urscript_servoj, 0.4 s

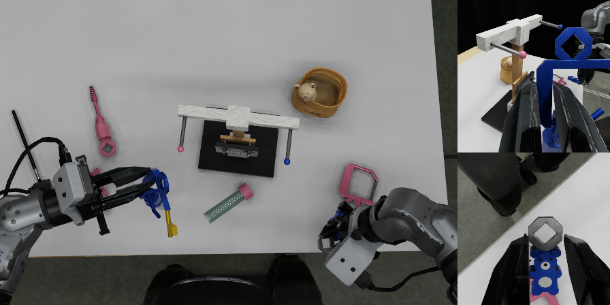R joints -17 -70 35 -9 -14 -35 59, 145 -161 75, -16 42 -89, 63 74 24, 27. L joints 8 70 1 -18 -62 -2 -53, 223 112 230, 32 -94 -8, -94 -32 11, 13. Camera 109 0 1028, 18 0 -98, -1 -100 0
servoj([-0.2984, -1.2220, 0.6168, -0.1540, -0.2432, -0.6174, 1.0232]) # right
rq_move(167) # right
servoj([0.1413, 1.2214, 0.0151, -0.3208, -1.0787, -0.0420, -0.9237]) # left
rq_move(214) # left

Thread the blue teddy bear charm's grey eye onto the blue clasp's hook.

servoj([-0.2265, -1.0752, 0.5618, -0.4707, 0.0687, -0.0621, 0.9382]) # right
rq_move(255) # right
servoj([0.3221, 1.0230, 0.0024, -0.4427, -0.9036, -0.1679, -0.6133]) # left
rq_move(255) # left
